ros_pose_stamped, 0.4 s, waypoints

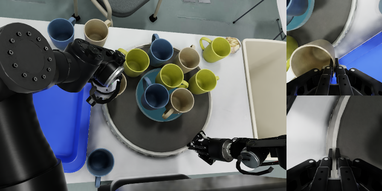R 149 -191 39, 8 33 -94, 85 47 24, 9. L 317 154 149, 4 -5 -100, -77 64 -6, 7. Camera 149 207 874, 21 -24 -95, 0 -97 24
right_pose: {position: {x: 0.1491, y: -0.1907, z: 0.0395}, orientation: {x: -0.488, y: -0.856, z: -0.164, w: 0.045}}
right_gripper: {position: 0.0092}
left_pose: {position: {x: 0.3173, y: 0.1545, z: 0.1492}, orientation: {x: -0.424, y: 0.905, z: -0.030, w: 0.008}}
left_gripper: {position: 0.0065}

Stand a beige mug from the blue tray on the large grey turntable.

right_pose: {position: {x: 0.1380, y: -0.1716, z: 0.0395}, orientation: {x: -0.516, y: -0.838, z: -0.172, w: 0.044}}
right_gripper: {position: 0.0078}
left_pose: {position: {x: 0.3188, y: 0.1024, z: 0.1521}, orientation: {x: -0.525, y: 0.851, z: -0.025, w: 0.011}}
left_gripper: {position: 0.0000}
